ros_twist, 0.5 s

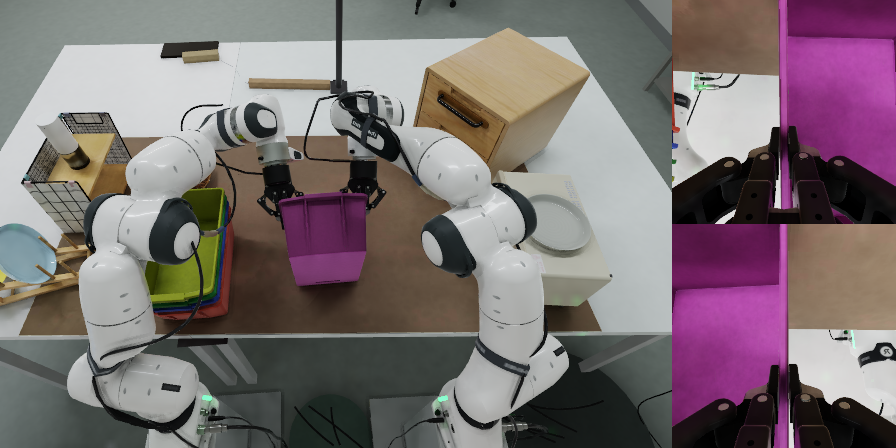R 435 -104 181, -72 3 -70, -2 -100 -2, 10. L 418 109 180, -79 -15 -60, 16 -99 3, 9. Camera -192 -17 1078, 56 -1 -83, -2 -100 0

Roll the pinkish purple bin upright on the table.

right_twist: {linear: {x: 0.020, y: 0.013, z: 0.049}, angular: {x: 0.04, y: -0.89, z: -0.02}}
right_gripper: {position: 0.000}
left_twist: {linear: {x: 0.025, y: 0.013, z: 0.048}, angular: {x: 0.05, y: -0.89, z: -0.02}}
left_gripper: {position: 0.000}
